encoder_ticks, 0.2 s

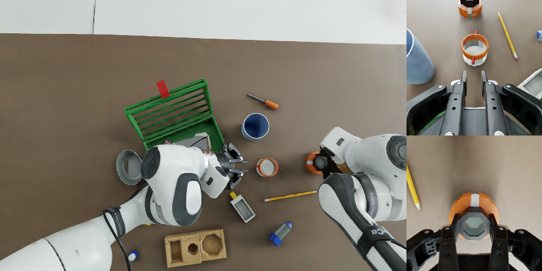R joints 9 2 -9 -136 1 139 -91, 501 -392 43, 0 0 -100, 100 5 0, 43. L joints -13 29 -40 -111 -49 161 92, 482 -141 73, 1 -70 -71, -100 -3 0, 23. Camera 449 0 875, 16 -2 -99, 2 -100 2
2147,2071,1950,498,2054,3632,1010,43,1901,2383,1597,781,1490,3879,3094,23

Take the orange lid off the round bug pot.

2147,2084,1948,505,2053,3640,1008,2,1900,2387,1597,784,1490,3883,3098,24
